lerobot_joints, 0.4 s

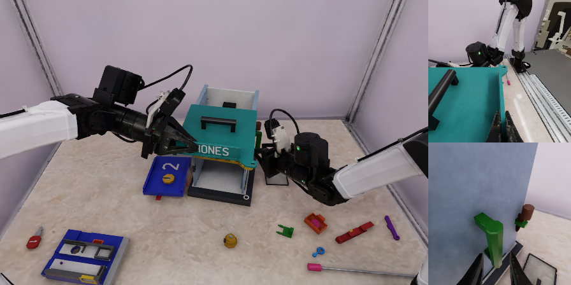R joints 34 104 44 45 3 0, 413 -129 137, 82 51 -26, 52 -85 0, 31. L joints -33 93 78 -22 64 32, 255 52 294, -21 -94 -27, -98 20 4, 7. Camera -174 19 664, 76 -2 -65, -2 -100 0
{"right_j1.pos": 34.3, "right_j2.pos": 103.6, "right_j3.pos": 44.1, "right_j4.pos": 44.9, "right_j5.pos": 2.5, "right_j6.pos": 0.2, "right_grip.pos": 33, "left_j1.pos": -33.0, "left_j2.pos": 92.6, "left_j3.pos": 77.7, "left_j4.pos": -22.2, "left_j5.pos": 64.3, "left_j6.pos": 32.3, "left_grip.pos": 7}

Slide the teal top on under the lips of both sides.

{"right_j1.pos": 34.3, "right_j2.pos": 105.0, "right_j3.pos": 45.5, "right_j4.pos": 44.9, "right_j5.pos": 2.5, "right_j6.pos": 0.3, "right_grip.pos": 33, "left_j1.pos": -33.0, "left_j2.pos": 92.6, "left_j3.pos": 77.7, "left_j4.pos": -22.2, "left_j5.pos": 64.3, "left_j6.pos": 32.3, "left_grip.pos": 6}
